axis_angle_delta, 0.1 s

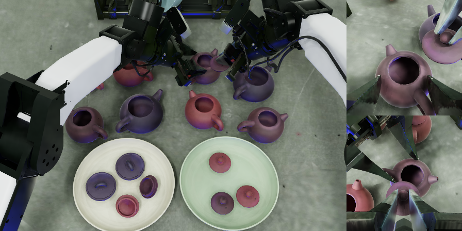R 510 -109 104, 31 53 -79, 87 -49 1, 12. L 539 -58 56, 29 -74 -61, -93 -37 0, 54. Camera -15 -3 724, 52 0 -85, 1 -100 1

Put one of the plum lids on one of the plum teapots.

right position: 0.7 -0.2 -0.6; rotation: -0.35 0.83 0.43 1.1; gripper: 0.0
left gripper: 5.4
